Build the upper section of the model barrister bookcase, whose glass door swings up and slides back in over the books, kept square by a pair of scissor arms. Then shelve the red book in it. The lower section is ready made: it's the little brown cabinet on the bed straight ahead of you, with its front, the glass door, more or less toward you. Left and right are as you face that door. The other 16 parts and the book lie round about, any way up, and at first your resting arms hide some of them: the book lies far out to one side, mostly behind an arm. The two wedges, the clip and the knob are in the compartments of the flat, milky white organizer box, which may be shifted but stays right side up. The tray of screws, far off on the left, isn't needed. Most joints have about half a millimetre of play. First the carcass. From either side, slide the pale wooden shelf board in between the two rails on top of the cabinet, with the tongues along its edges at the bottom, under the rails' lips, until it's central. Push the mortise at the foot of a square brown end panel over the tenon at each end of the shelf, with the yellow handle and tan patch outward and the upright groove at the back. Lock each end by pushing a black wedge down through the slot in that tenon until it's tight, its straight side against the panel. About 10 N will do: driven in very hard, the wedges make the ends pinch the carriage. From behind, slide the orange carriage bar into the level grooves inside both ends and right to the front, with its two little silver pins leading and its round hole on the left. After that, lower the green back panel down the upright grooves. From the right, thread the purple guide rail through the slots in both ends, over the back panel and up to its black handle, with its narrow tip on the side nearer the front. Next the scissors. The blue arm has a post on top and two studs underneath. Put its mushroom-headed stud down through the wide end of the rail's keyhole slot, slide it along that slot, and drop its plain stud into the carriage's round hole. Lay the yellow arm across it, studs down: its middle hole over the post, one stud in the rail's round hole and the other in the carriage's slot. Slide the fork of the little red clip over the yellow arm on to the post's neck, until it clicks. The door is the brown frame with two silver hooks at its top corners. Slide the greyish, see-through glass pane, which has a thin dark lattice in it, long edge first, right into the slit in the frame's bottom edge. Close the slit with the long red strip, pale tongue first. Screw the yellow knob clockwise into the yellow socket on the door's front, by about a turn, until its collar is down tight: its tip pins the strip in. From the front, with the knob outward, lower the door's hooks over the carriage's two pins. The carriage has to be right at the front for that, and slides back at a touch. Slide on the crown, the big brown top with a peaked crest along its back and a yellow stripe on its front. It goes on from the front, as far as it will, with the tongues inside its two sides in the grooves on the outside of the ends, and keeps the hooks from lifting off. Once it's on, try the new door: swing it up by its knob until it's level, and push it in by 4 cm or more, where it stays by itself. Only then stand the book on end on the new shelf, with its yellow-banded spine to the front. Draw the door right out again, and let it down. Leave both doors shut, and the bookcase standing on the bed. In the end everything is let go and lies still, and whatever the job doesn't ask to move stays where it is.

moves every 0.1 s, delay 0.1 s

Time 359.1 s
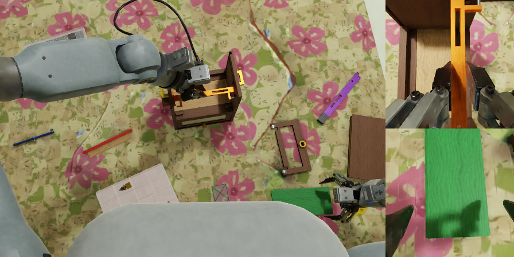C576 R603794267447585500494496600100e640646236 L509744333549587504513497401016e406630295

L500501500500500500508
hold
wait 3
R495507500 L496496500
R491513499 L494492499
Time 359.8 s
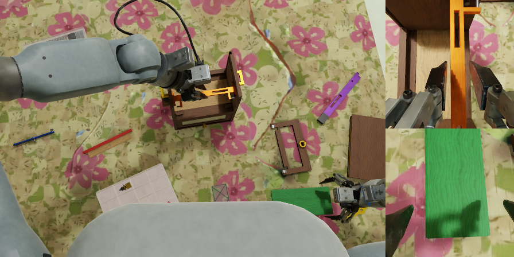C576 R603794267447585500494496600100e640647236 L510744333549587504513497401025e406630295

R493513498 L494491500
R498511498 L494491500
R500510500 L494491500
R498509499 L494492501
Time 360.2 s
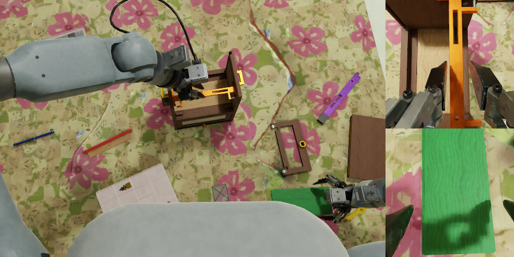C576 R599799266446584500494496600100e638651237 L508741332549587504513497401025e404628294

R499508499 L496493500e499487500
R500507499 L496494500e500487501
R500506499 L497497501
R501507499
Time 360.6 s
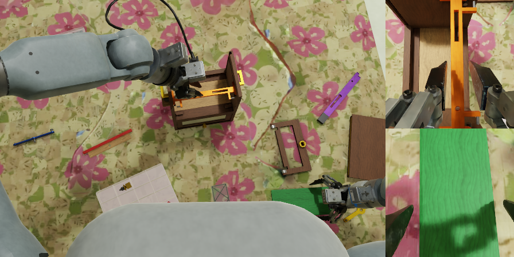C576 R597801266446584500494496600100e637653238 L506738332549587504513497401025e403625294

R501506499
R501504500
R503502500
R503501500
